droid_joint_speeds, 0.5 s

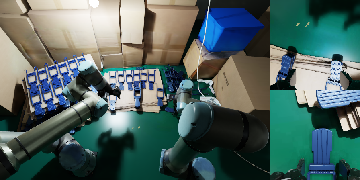R joints 81 -83 134 -140 -90 89, 413 -252 20, 0 0 -100, 99 -13 0, 63. L joints 57 -112 130 -121 -103 -49, 349 179 207, 6 -29 -95, -25 92 -30, 77. Camera -108 13 992, 57 4 -82, 9 -100 2

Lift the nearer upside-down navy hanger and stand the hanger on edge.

[0.00, -0.02, -0.01, 0.02, 0.00, 0.00, 0.68, 0.00, 0.00, 0.00, 0.00, 0.00, 0.00, 0.13]
